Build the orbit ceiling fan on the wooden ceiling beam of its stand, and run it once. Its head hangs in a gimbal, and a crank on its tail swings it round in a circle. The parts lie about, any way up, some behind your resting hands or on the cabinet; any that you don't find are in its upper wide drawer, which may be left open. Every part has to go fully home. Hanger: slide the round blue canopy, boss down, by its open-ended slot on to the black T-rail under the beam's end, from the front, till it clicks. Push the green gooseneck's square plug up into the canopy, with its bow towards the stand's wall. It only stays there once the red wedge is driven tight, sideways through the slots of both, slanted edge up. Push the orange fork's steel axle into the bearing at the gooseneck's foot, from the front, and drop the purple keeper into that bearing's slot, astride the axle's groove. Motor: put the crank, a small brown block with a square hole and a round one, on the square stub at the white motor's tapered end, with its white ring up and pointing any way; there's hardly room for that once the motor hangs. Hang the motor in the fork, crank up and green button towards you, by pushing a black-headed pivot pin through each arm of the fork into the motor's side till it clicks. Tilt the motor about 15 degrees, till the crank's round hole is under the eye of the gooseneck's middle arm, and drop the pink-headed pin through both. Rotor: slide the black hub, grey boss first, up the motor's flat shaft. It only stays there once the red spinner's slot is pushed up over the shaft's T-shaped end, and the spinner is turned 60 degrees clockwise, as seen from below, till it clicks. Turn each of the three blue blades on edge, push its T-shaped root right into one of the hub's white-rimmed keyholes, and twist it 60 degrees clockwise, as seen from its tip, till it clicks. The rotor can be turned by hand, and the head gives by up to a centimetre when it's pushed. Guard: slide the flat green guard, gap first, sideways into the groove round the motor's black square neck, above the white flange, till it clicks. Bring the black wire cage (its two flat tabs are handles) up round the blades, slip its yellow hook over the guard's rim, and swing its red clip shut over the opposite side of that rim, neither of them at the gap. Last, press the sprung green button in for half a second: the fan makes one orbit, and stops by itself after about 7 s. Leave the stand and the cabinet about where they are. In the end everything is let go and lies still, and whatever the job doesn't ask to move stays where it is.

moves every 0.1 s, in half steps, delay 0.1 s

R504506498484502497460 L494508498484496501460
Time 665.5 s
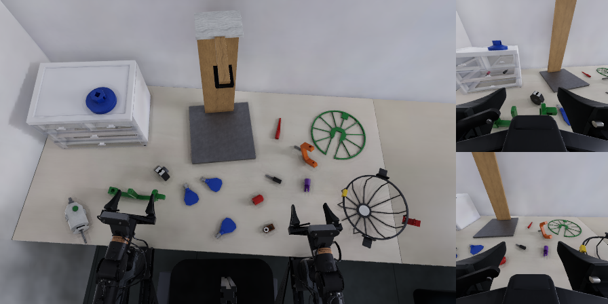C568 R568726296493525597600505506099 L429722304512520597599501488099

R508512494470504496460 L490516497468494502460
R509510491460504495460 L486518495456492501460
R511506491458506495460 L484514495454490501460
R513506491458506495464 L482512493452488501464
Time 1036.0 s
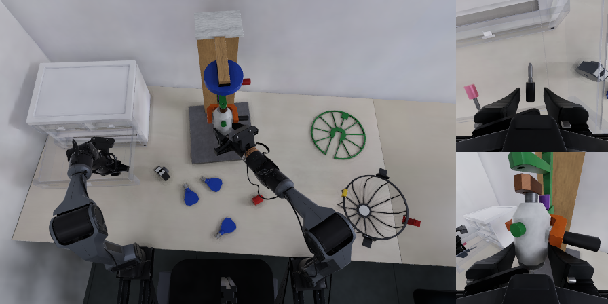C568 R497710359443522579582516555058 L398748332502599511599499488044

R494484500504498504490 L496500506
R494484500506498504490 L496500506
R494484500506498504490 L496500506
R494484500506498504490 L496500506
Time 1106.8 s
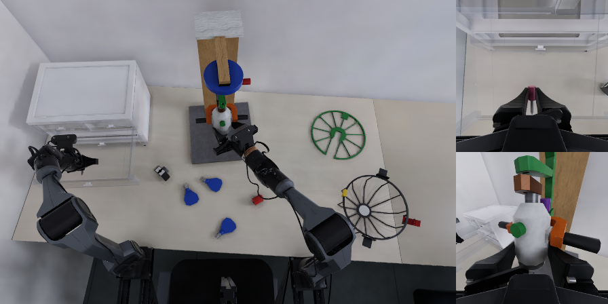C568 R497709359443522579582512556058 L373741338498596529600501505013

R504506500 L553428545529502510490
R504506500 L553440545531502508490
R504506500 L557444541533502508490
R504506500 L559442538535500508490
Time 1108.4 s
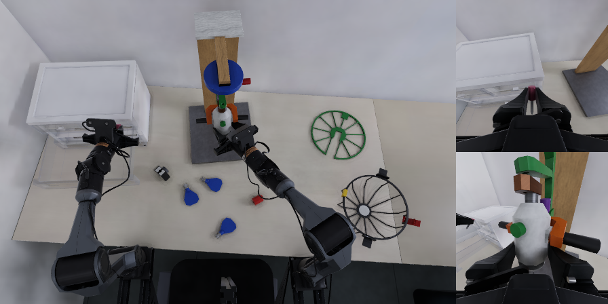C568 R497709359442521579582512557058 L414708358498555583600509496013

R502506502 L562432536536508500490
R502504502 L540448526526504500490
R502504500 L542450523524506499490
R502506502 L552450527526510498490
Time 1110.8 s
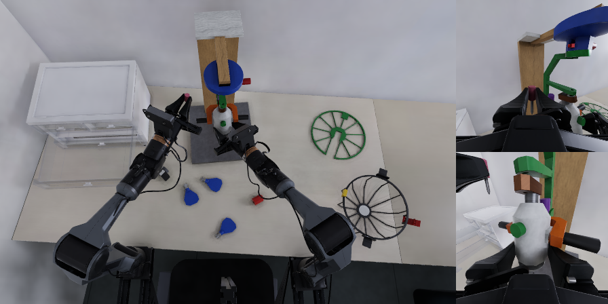C568 R497709359442521579582512556058 L473674364543493590590503457013

L572450465517526487490
L576450465517528485490
L572452467517526485490
L555460477513520489490
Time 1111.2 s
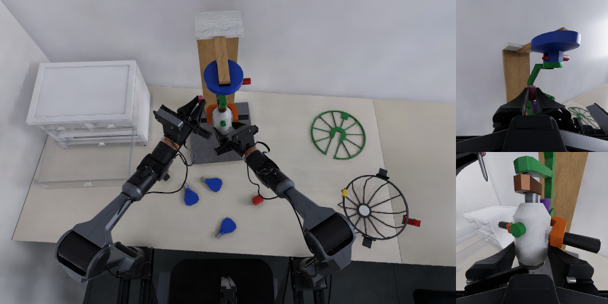C568 R497709359442521579582512556058 L485669358555483582583500444013

L549466485511516491490
L546470491509514491490
L536472494507512492490
L530476502508510494490
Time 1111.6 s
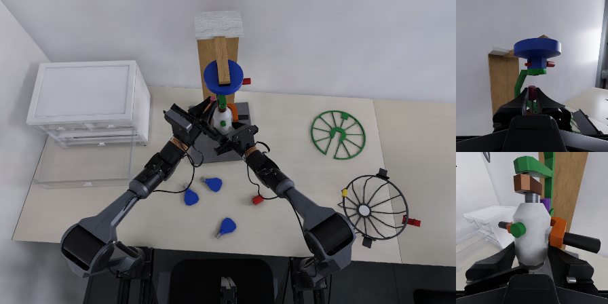C568 R497709359442521579582512556058 L492667357559478577579500439013

L525480508508506496490
L523482511506506496490
L519482511506504496490
L515482511506502496490
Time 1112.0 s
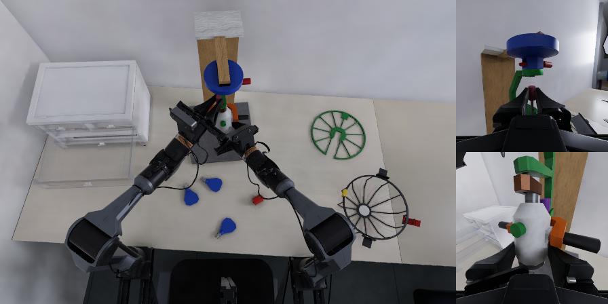C568 R497709359442521579582512556058 L495667359561477576578500437013

L515482511506502496490
L513482511506502498490
L509482509
L506480504
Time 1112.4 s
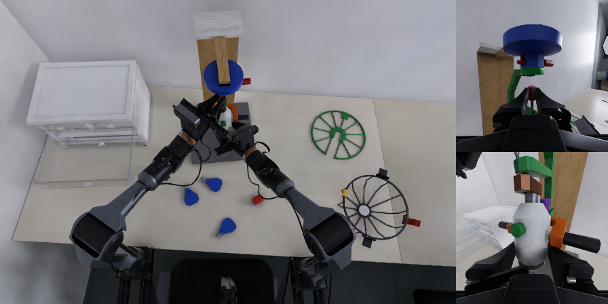C568 R497709359442521579582512556058 L497667361562476575577500436013

L504480502
L502480500
L502482498
L502482498
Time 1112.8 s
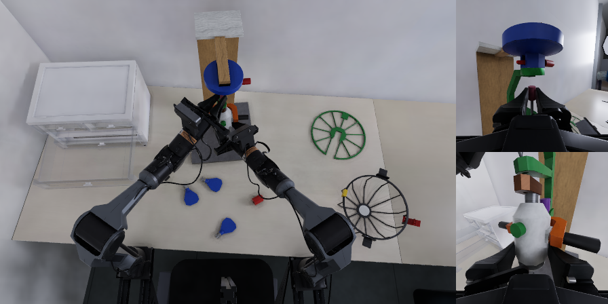C568 R497709359442521579582512556058 L498667361562476575577500436014

L502482498
L502482498
L502482498
L502482498
L502484498
L502490500
L500494500
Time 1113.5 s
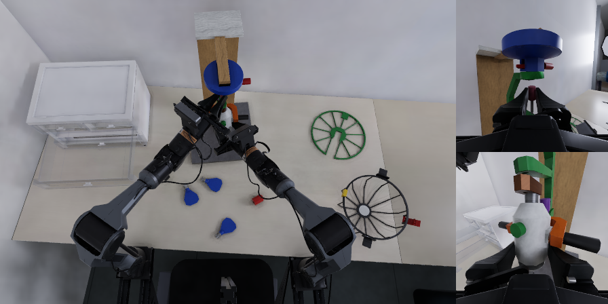C568 R497709359442521579582512556058 L498665361562475574577500436014

hold
hold
hold
R498500500498500504507 L500506502496500500507
R498502498497500508500 L500512504494498502500
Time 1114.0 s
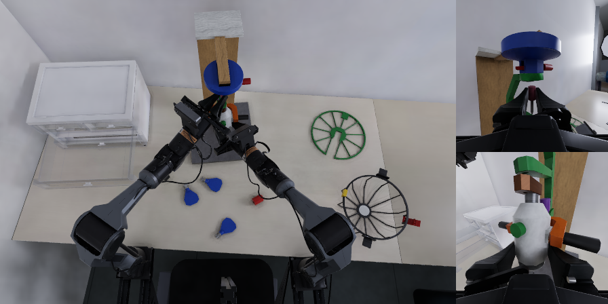C568 R497709359442521579582512556058 L498665361562474574577500436014

R498502498499500508500 L500512504494498502500
L500512504
L500510502
L500508502
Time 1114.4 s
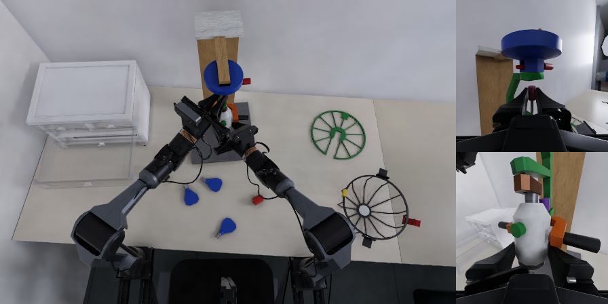C568 R497709359442520579581516556058 L498665361562475574577500436014

L500508502
L500508502
L500508502
L500508502
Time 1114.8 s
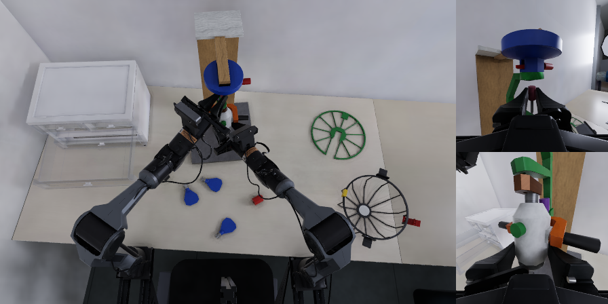C568 R497709359442520579581516556058 L498665361562475574577500436014

L500506502
L500504500
hold
hold
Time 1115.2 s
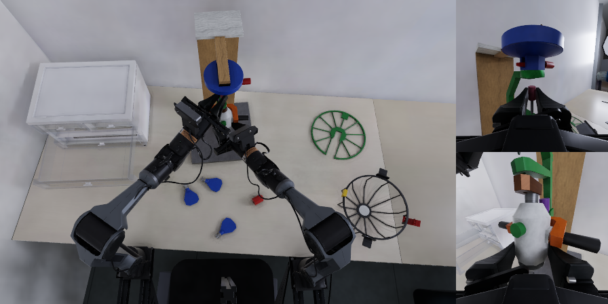C568 R497709359442519579581516556058 L498666362562477575577499436014

hold
L500506500
L500510500
L500514500
L500518500498500500500
L500522500
L500522500498500500500
